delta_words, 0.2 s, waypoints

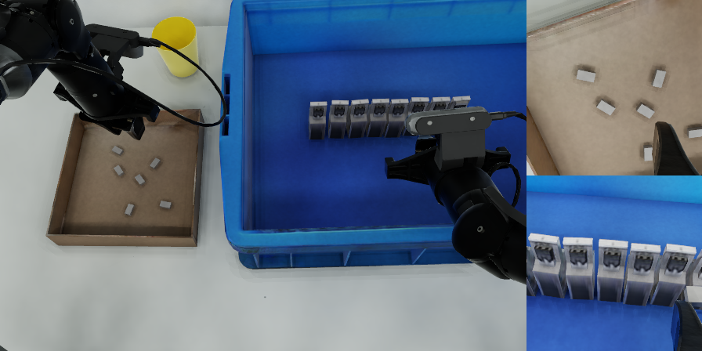R 188 588 349, -1 51 86, 100 -5 5, 15. L -232 595 382, 8 100 4, 94 -6 -33, 27. Camera 715, -6 89 45, 100 6 0

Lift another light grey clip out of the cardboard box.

R right 27 down 14 away 10 tipnear 2 cw 2 tipleft 2 close 3 L left 29 down 23 away 4 tipnear 2 cw 5 tipleft 3 open 1
